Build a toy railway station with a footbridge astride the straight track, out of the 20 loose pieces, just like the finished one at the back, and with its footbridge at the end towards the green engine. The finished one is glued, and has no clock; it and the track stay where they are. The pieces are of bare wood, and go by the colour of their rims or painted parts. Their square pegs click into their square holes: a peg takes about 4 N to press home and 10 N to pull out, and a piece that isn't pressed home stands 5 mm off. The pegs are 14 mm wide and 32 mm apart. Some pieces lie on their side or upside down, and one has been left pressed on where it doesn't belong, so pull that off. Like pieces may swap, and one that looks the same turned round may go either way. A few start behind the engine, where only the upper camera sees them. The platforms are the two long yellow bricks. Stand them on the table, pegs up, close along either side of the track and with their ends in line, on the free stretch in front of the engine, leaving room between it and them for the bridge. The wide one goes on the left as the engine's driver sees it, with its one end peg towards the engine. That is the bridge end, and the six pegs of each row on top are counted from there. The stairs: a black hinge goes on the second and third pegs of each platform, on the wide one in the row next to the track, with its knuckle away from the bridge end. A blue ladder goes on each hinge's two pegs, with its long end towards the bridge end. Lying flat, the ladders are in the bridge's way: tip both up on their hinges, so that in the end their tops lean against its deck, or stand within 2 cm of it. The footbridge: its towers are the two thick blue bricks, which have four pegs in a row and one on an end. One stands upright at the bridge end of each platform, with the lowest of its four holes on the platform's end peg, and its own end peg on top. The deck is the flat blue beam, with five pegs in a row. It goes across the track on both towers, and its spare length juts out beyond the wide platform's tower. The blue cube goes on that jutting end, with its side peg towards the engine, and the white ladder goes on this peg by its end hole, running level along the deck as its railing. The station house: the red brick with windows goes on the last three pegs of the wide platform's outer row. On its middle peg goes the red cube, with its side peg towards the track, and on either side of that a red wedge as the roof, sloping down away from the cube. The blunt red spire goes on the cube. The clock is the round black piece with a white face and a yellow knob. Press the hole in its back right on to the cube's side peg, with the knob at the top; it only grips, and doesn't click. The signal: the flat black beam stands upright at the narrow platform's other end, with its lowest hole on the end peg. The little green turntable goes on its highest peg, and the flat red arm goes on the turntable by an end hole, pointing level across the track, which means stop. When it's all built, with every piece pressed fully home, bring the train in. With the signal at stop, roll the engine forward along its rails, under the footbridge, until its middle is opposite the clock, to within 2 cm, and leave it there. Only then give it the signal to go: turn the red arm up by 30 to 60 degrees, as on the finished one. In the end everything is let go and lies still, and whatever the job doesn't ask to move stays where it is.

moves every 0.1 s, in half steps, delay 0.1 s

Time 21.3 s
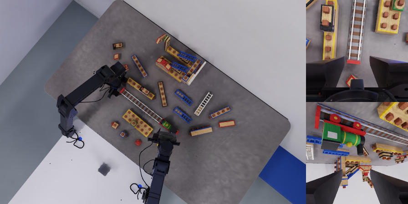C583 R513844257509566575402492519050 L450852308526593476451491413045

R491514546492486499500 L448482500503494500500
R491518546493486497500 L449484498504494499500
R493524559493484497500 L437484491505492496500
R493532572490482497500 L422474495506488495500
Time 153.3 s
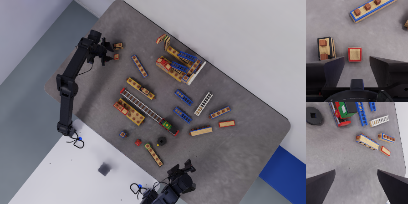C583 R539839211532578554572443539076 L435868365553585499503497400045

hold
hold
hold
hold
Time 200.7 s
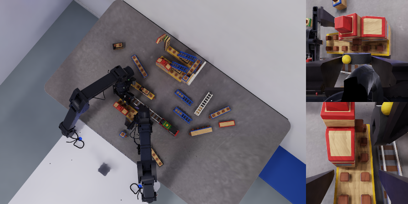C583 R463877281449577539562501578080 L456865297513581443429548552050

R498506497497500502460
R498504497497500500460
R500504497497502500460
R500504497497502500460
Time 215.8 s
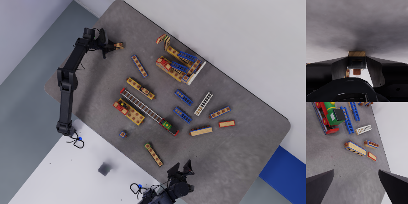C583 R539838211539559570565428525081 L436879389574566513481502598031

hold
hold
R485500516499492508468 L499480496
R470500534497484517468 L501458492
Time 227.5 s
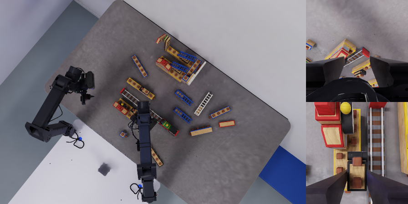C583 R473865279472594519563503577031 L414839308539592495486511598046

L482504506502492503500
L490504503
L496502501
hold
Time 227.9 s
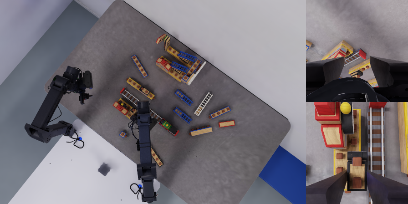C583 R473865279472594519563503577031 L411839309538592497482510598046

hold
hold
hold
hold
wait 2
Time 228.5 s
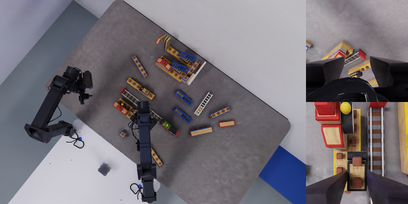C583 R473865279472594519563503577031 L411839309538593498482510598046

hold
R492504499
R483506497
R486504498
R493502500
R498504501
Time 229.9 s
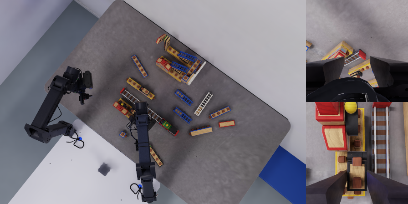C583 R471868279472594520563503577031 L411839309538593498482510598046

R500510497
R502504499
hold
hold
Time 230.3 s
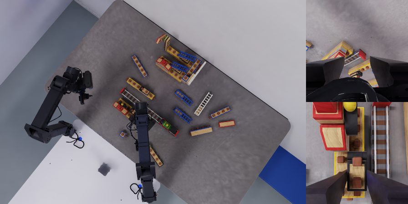C583 R471869279472594520563502577031 L411839309538593498482510598046

R503516490494500499490
R507532483489500495490
R511538477485500493490
R512546472480502492490
R512546469482502489490
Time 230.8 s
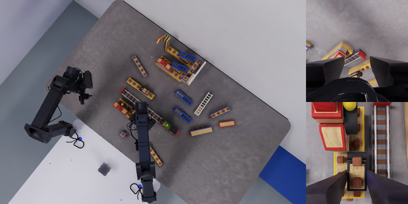C583 R471870279472594520563503577031 L411839309538593498482510598046

R513544466485502489490
R513540466489500491490
R515540467488500494490
R514540468484502495490
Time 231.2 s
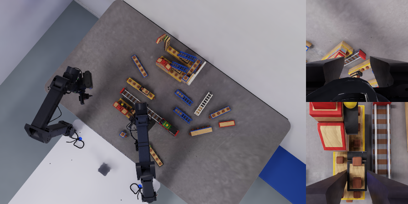C583 R471871279472594521563501577031 L411839309538593498482510598046

R515540469478502496490
R511526477485500496490
R506514488493500493490
R502506496496500495490
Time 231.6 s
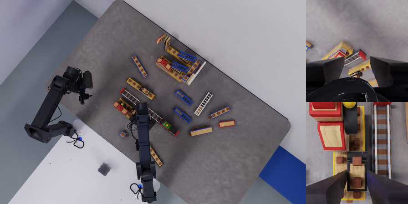C583 R471871279471593520563503577031 L411839309538593498482510598046

R500498503500500497490
hold
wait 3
R500500500500500497514
R500500500502500499510
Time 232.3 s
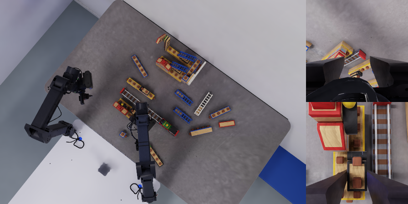C583 R471871279472594520563503577032 L411839309538593498482510598046

R500500500502500499508
hold
hold
hold
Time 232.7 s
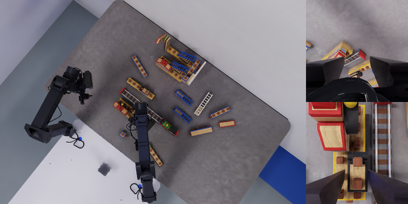C583 R471871279473594520563502577041 L411839309538593498482510598046

R502496499
R500492500500500503500
R504472495
R507454493
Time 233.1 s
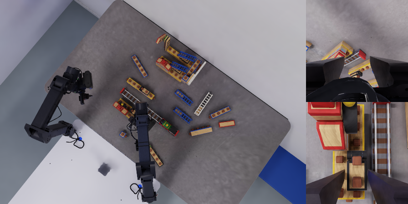C583 R471871279472594520564502577041 L411839309538593498482510598046

R533436491503498500500
R555430490506498501500
R569442489506498501508
R570454491506498501508
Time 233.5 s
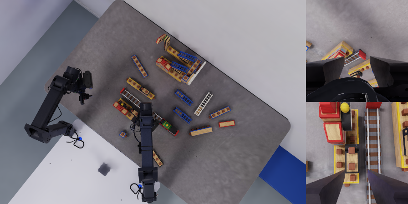C583 R478860278471593523565501576042 L411839309538593498482510598046

R561462493507496503505
R566470492507496503500
R569474492506496501500
R570478494506496501500
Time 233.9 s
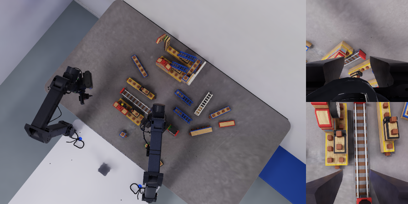C583 R492853277470592527565499576048 L411839309538593498482510598046

R570484494506496501500
R571490493
R571494493
R571500493501496502500
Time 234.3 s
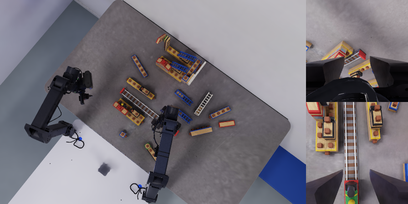C583 R506850276470591529566497576048 L411839309538593498482510598046

R573504492502496503500
R571506493
R570512494504496502500
R568518495502496503500
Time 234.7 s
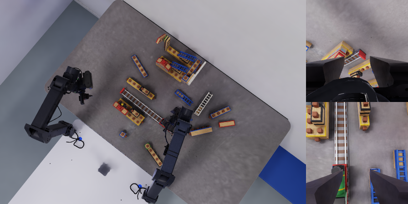C583 R520851274468590531566498575048 L411839309538593498482510598046

R570522494
R565532495501496504500
R557538493499494506500
R551538495499494506500
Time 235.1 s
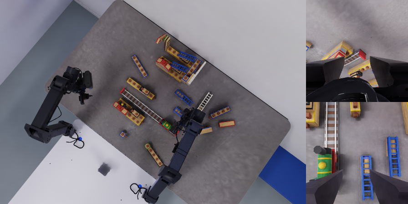C583 R534856274466589531566499575048 L411839309538593498482510598046

R534528495
R523524498
R517524500500496503500
R518526501
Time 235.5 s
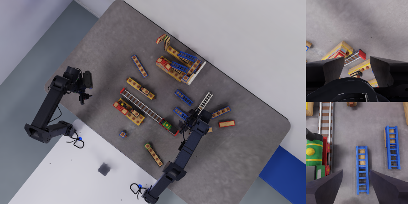C583 R541861273464588530565500576048 L411839309538593498482510598046

R516524498
R512516499501498502500
R508514501
R510514503
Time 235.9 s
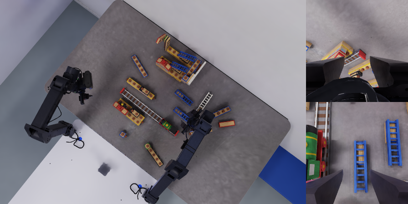C583 R544865272462588530565502576048 L411839309538593498482510598046

R510516503501498502500
R511514502
R508510501
R503506500
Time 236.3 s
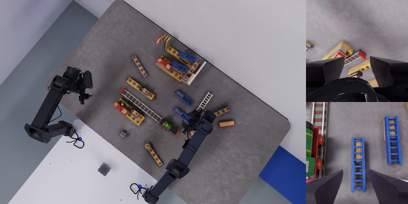C583 R545867273462587530565502576048 L411839309538593498482510598046

hold
hold
hold
hold
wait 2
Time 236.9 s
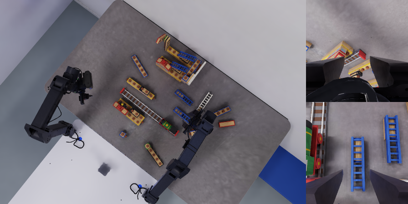C583 R546868273462587530564502576048 L411839309538593498482510598046

hold
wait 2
R501518504
R500532507
R500538507500500503500
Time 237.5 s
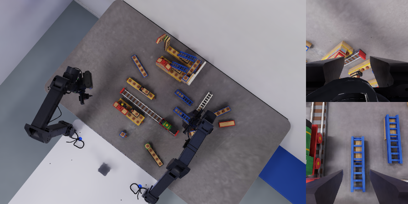C583 R546869273461587530564502577048 L411839309538593498482510598046

R499532506
R500522503
R498516504
R498516504
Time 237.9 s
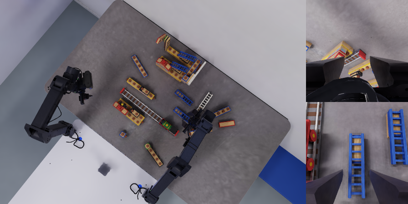C583 R546875274461587530564503577048 L411839309538593498482510598046

R495518504
R495520504
R495518504
R497516502
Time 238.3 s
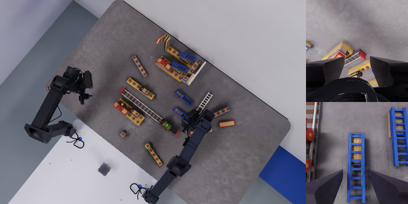C583 R545877275461587530563502577048 L411839309538593498482510598046

R498510501500500500460
R498506501500502500460
R498504501500502500466
R499504498497502500470
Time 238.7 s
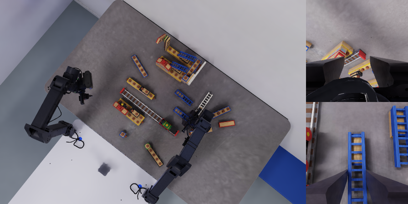C583 R545878275460587530563502577031 L411839309538593498482510598046

R499504498497500500470
R499504498497500500470
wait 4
R496480501 L522498499496490501500
R494456502500500497490 L543498498490480500500
R481434509505502489490 L557496500487472499500
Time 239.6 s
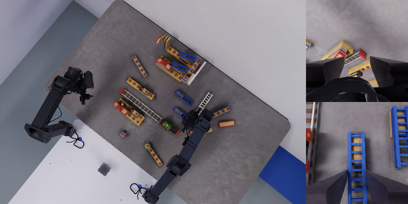C583 R544878275461587529563503577031 L413839308538593497480512597046

R475422513507504483490 L557496503488468501500
R473426517509504481490 L550496504490470500500
R466438522510504480490 L545498504490472500500
R464444521509506479490 L544498505490472500500
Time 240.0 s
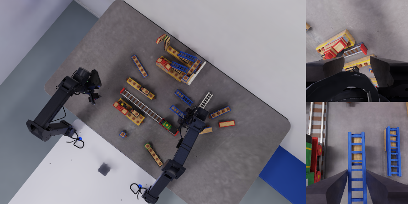C583 R538866277469590531564495577031 L423839308538592496463519591046

R457438526512506476490 L546496506490472500500
R451442531515508477490 L546496506492470499500
R449452532516508478490 L545496504492470499500
R447456533515508479490 L544496505492470499500
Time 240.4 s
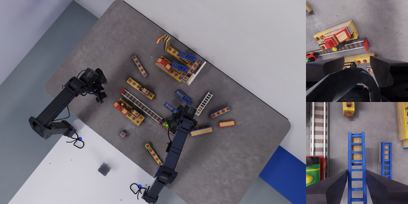C583 R528857281483591536564482575031 L431839307539592496449525582046

R446458534516510481490 L545496507490470497500
R446460534518510484490 L545498507490472497500
R446464534519510486490 L544498505490472497500
R447464536522514486490 L546498506489468498500
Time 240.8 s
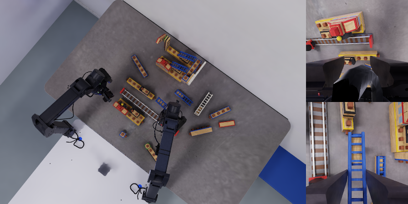C583 R515852287494590543564470571031 L438838306540591496437531571046

R445462537524516485490 L550496508489464498500
R461466531520512490490 L539498509493472497500
R469468525523518494490 L542498507492470496500
R472468523524524492490 L549496506489466495500
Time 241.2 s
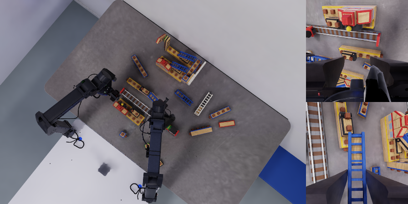C583 R504849292504585552565458563031 L446838306542591497426536556046

R481468521529530492490 L559496507485462493500
R489470518531534495490 L557496508485458493500
R508476511523526498490 L556496509485458493500
R511476509514512499490 L556496509485458493500
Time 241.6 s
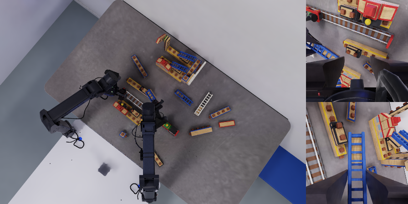C583 R500847294517578561572448546031 L455838304546589498417544534046

R509478506509504499490 L557496510485458493500
R508482504506502498490 L556498509483458493500
R507484503 L556498509483460493500
R505484504 L553498508484460492500
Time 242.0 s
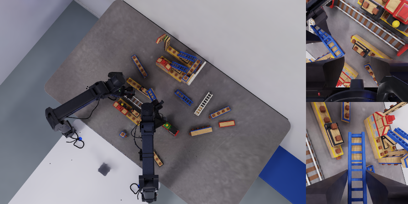C583 R500846294520576562573447542031 L465837303550587499414550508046

R505486504 L553498508484460492500
R504494502 L553498508483460490500
R503496500 L553498511483460490500
R501496502 L551498510481460491500
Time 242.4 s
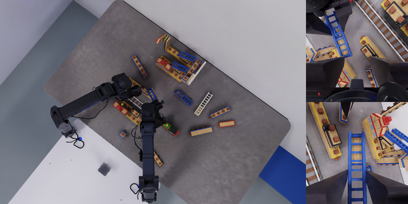C583 R501845295520575563573446541031 L475837302555584500418554482046

L550502511484464492500
L543508511488470494500
L535512511492476496500
L525510511495482496500
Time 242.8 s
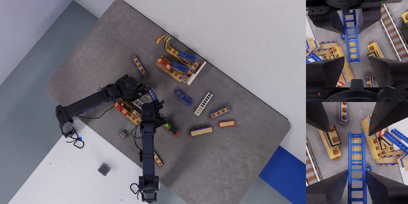C583 R501845295520575564573446541031 L483837301558581502426554461046

L518512511499490498500
L514514512503494500500
L514516512
L515516511
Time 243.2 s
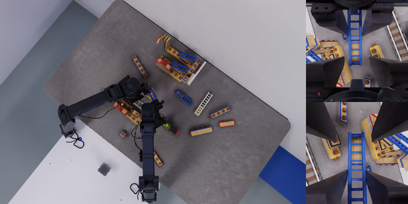C583 R501844295520574564573446541031 L486839301559581503428554456046

L514516512
L511514512
L507510510
L504506509
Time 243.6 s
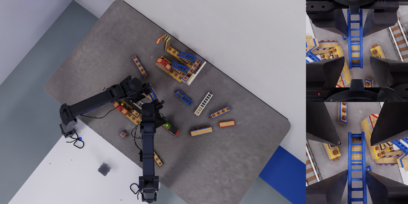C583 R501844295520574564573446540031 L488840302559581503428554456046

L504506509
L504506509
L503506510
L502504506
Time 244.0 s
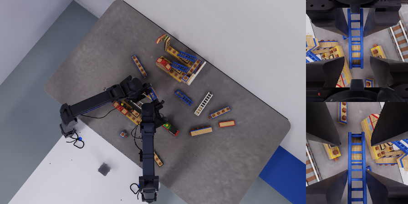C583 R501844295520574564573446540031 L489841302559581504429554456046

L501502504
hold
hold
hold
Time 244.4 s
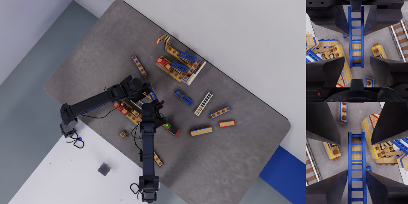C583 R501844295520574564573446541031 L489841303559581505429555456046

hold
L508510501
L514518502
L515522504
L511514502
L510510503
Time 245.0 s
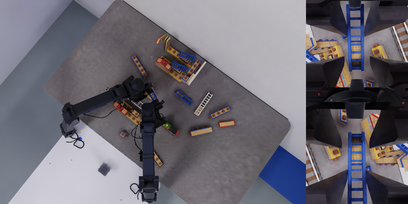C583 R501844295520574564573446541031 L491845303558581505428554456046

L510510503
L510512503
L510510503499498498500
L511510502
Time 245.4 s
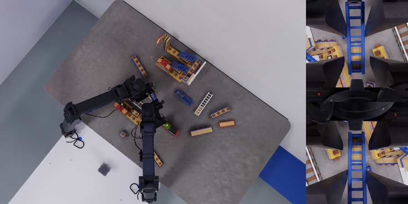C583 R501844295520574564573446541031 L492847304558581505428554456046

L507506500499500498460
L503502500499500498460
L500500500499500498468
L500500500499500498470
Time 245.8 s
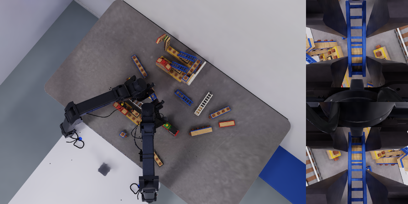C583 R501844295520574564573446541031 L493848304559581505429555456031

L499500498499500498470
L499500498498500501470
hold
hold
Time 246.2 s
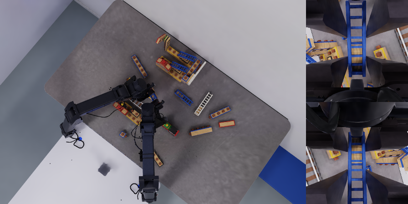C583 R501845295520575564573445541031 L494848304559581505429555456031

hold
hold
R502500499501500502516
R502500499500500500516
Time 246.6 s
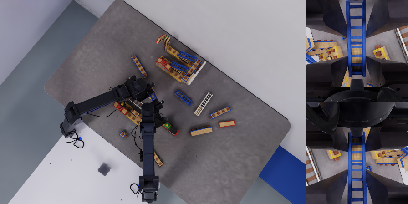C583 R501844295520575564573446541032 L493848304559581505429555456031

R502500499500500500514
hold
hold
hold
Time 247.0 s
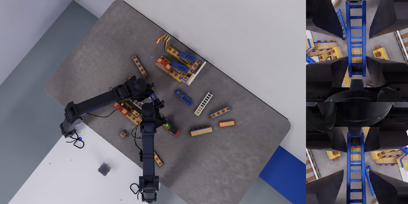C583 R501844295520574564574446540046 L493848304559581504429554456031

hold
R498500497
R498498497
R493482483
R489468468
R498468447496498495500
R515478432494498492500
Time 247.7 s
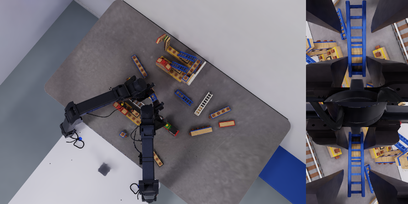C583 R500840291519574564573445541046 L493848304559581504429554456031

R521490438491498491500
R530496439493496490500
R533502437493496487500
R537504431492494486500
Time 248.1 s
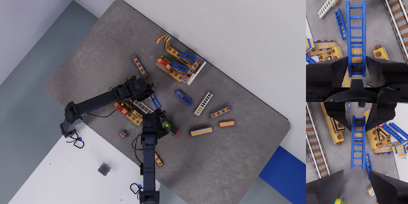C583 R504838278522576561570444544046 L493848304559581504429554456031

R523500461496496491500
R525498460499496491500 L491502491495496504490
R530502446497496490500 L481506484490492507490
R538498433496496488500 L474510474487490512490
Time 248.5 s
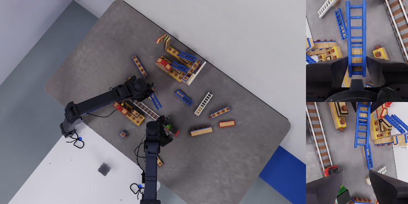C583 R509838268525576559565441548046 L493848303558581504429553454031

R522496462499498491500 L479506478490494510490
R521500460499498491500 L476504478490492510490
R527502446497498490500 L471504474487490512490
R538498433498500487500 L465506466485488516490
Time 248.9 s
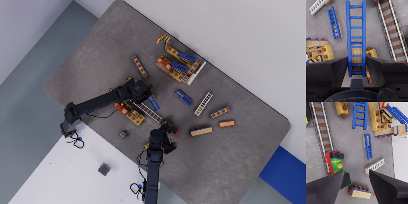C583 R515838258529576558562439549046 L489850300553585502429545447031

R525496460499498491500 L474504474488492511490
R525500460499500491500 L474504474489492513490
R530500446499500488500 L469504471488490514490
R535498433501502487500 L464508464484488519490
